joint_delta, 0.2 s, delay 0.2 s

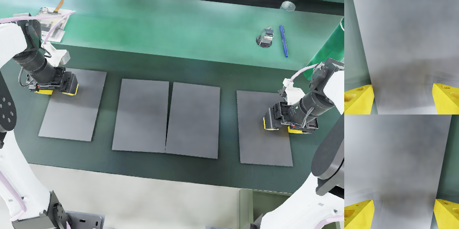R joints -20 112 75 -56 -7 -23, 321 -323 17, -3 14 -99, 4 -99 -14, 60. L joints 17 117 82 -56 7 17, 360 321 16, 2 -13 -99, 1 -99 13, 60. Camera 5 -11 709, 42 0 -91, 10 -99 5

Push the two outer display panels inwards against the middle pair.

R561455462522469588499 L454452452498537468501
